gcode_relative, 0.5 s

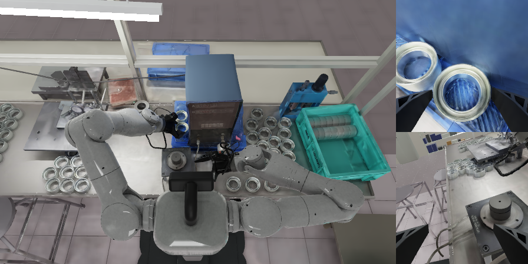R 230 -21 194, 2 90 -44, 96 -14 -24, 80. L 497 71 103, 37 -52 -77, -82 -58 0, 80. Camera -155 -14 1159, 51 -1 -86, 0 -100 1

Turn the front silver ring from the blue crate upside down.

T1 G91 G1 X0.0 Y0.0 Z0.0 A0.0 B0.0 C0.0 S80.0
T2 G91 G1 X3.4 Y-4.2 Z-14.0
